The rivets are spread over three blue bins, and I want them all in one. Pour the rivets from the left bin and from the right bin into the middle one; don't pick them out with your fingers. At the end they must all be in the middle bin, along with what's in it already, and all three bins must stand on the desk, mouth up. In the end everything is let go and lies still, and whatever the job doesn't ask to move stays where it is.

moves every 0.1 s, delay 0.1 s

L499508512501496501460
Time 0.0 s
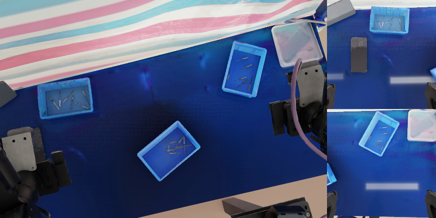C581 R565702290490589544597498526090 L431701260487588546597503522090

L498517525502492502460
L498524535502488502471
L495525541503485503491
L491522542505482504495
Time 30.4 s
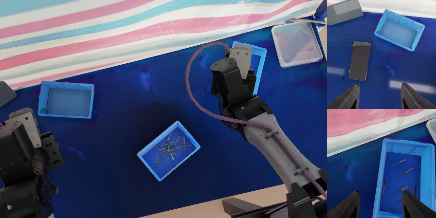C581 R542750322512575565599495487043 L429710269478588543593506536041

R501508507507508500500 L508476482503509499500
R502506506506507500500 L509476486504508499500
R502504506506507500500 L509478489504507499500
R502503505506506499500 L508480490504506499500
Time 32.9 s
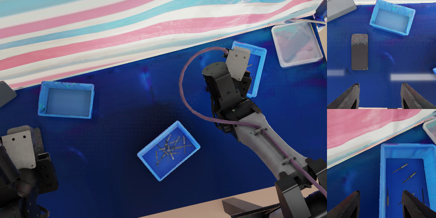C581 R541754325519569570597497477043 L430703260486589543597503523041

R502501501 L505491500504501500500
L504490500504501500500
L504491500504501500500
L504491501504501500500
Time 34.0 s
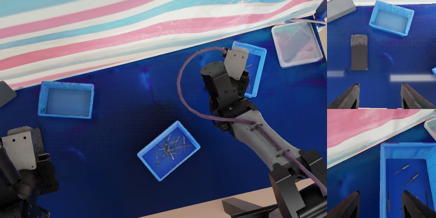C581 R542759327521569569597496475042 L431703260487589544597503523041

R502520517 L503493501
R499517517503498502500 L503494501
R498515515502498502500 L503494501
R497507512503497502500 L502494501
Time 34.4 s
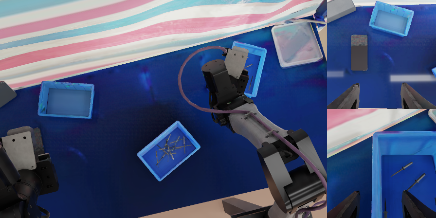C581 R544769330523569568596494473042 L431702260487589544597503523041

R497502510503497502500 L502494501
R497499508502498502460 L502494501
R498499505501498501460 L502494501
R499500503500498501481 L503494501
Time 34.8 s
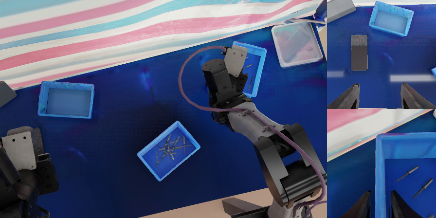C581 R544770332522568570596496473011 L431702260487589544597503523041

R498500503 L502494501
R499500503 L502495501
R499500503 L501496501
R499484503 L501497501
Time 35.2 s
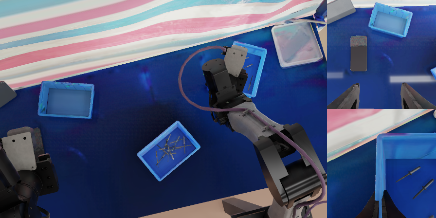C581 R544770332522568570596496473002 L431702260487588545597503523041

R499468503 L501497500
R499445503 L501497501
R498422505 L501497501
R497432507502498502499 L501497501
R499456503 L500497501
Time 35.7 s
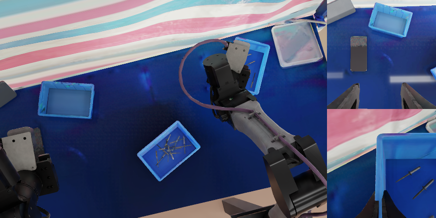C581 R543757333522568570596497474002 L431702260487588546597503523041

R502486497497498500499 L500497500
R503498495496498499499 L500497500
R502495498 L501498500
R501493500 L501498500
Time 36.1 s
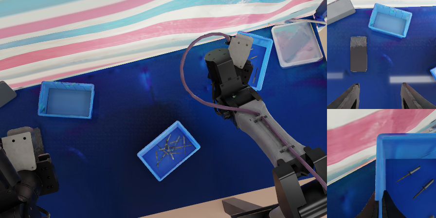C581 R543752333522568570596497474002 L431701260487588546597502523041

R501493500
R500493500
R500493500
R500493500
R500493501
R500493501
R501492501
R500492501
R500492501
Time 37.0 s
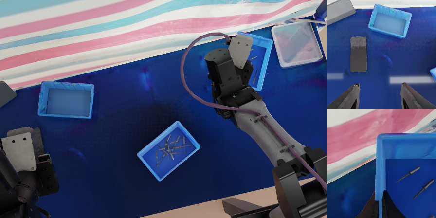C581 R543752333521569570597496474002 L431701260487588546597502523041

R500492501
R500492501
R500492501
R500492501
R500492501
R500492501
R500492501
R499492502
R499495502
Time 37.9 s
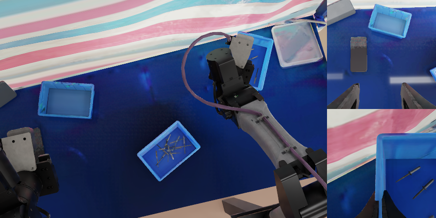C581 R544752332521569570597496475002 L431701260487588546597502523041

R499497501
R499498502
R499498502
R490491492496501505499
R480485482491501509499
R476480479490502511499
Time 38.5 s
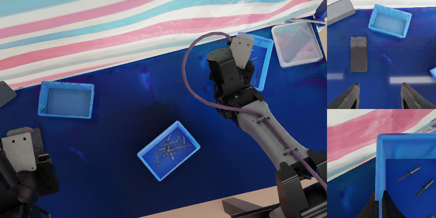C581 R543751331520571568597497475002 L431701260487588546597502523041

R471479474489502513499
R470485468486502513499
R470490463484502513499
R469491461483503513499
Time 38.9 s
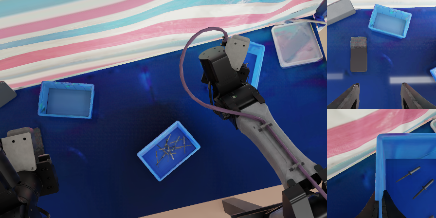C581 R535743325511578561597506475002 L431701260487588546597502523041

R469490460484503512499
R468489460484503512499
R478493469488503509499
R478493469488503509499
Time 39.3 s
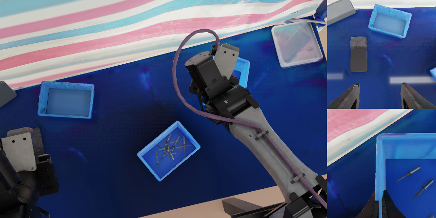C581 R525738315501586550596514474002 L431701260487588546597502523041

R476493468487503510499
R469490464486502511499
R475491472489502509499
R476492470489503509499
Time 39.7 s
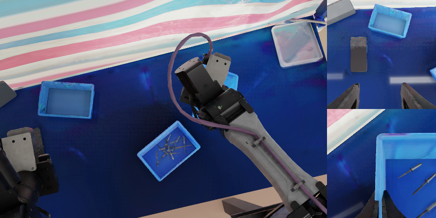C581 R518736306493591541594519472002 L431701260487588546597502523041

R475493468488503510499
R469491464486503511499
R474492471489502509499
R475492471488503510499
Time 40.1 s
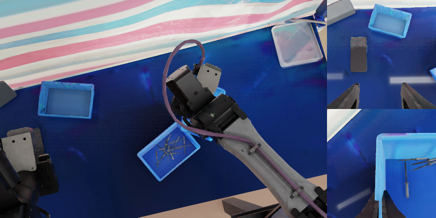C581 R510733298485594531592525470002 L431701260487588546597502523041

R474494468487503510499
R470493464486503511499
R465492461484502513499
R465492461483503514499
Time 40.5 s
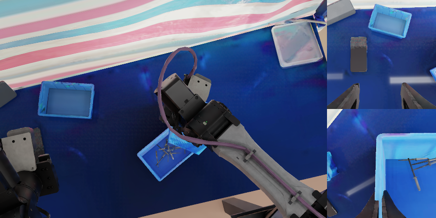C581 R502732289476595521589530466002 L431701260487588546597502523041

R469493465484503513499
R468494464483503514499
R466494463481503516499
R472495471485503514499
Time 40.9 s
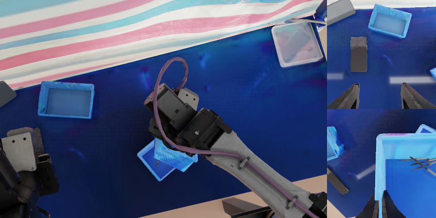C581 R493730280465593508585535460002 L431701260487588546597502523041

R473499471483504515499
R473502471481504516499
R474503472479504518499
R474502474478504520499
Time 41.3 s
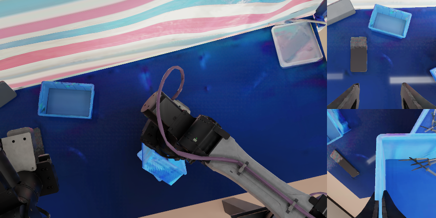C581 R487730272452588496578541452002 L431701260487588546597502523041

R480501482478505522499
R485499489478506523499
R493497500478506523499
R498494508478505523499
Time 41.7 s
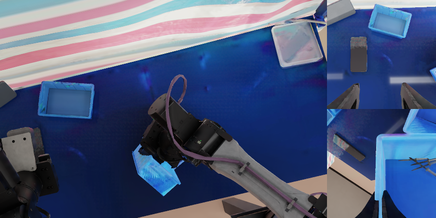C581 R484733268437576483567542439002 L431701260487588546597502523041

R501494511478503524499
R502495510478501524499
R503500507477499523499
R503505506476497522499
